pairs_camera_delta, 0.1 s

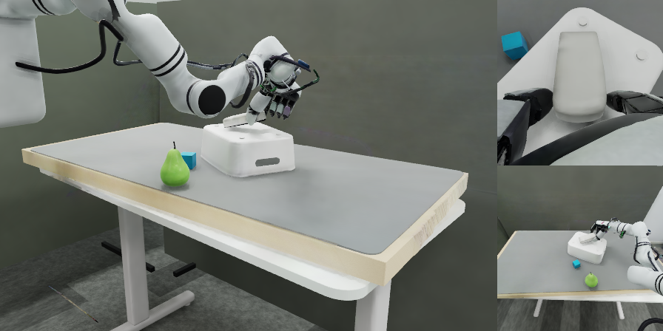R 25 -132 1251, -61 59 53, 49 -25 83, 52, tips -9 29 156, -10 107 164, -17 65 85, -34 67 76, -52 69 66. Camera 347, 0 -96 -28

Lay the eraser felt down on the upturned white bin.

position x=+1 y=+10 z=+1 rotation rx=-2.0 ry=+0.6 rz=-2.3 grip=-46 thumb thumb_x=+0 thumb_y=+0 thumb_z=+0 index index_x=+0 index_y=-1 index_z=+0
